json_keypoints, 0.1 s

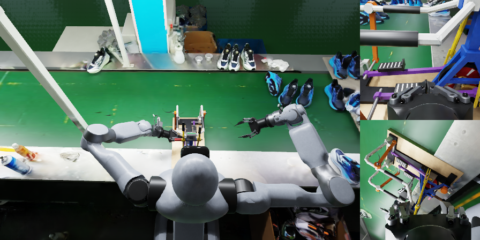R 370 -261 350, 5 72 -69, -85 -34 -40, 65. L 442 33 102, 1 -87 -50, -100 -4 5, 5. Camera -192 33 1330, 54 2 -84, 3 -100 -1
{"right": {"points": [364.5, -347.2, 432.8, 406.1, -246.8, 366.6, 334.1, -275.1, 332.4]}, "left": {"points": [440.8, 137.2, 161.9, 429.6, 32.6, 102.9, 454.4, 33.6, 101.6]}}

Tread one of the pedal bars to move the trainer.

{"right": {"points": [364.6, -347.3, 432.6, 405.9, -247.0, 366.3, 334.5, -275.1, 332.5]}, "left": {"points": [442.3, 138.7, 156.4, 435.9, 34.4, 96.5, 455.9, 35.4, 96.0]}}
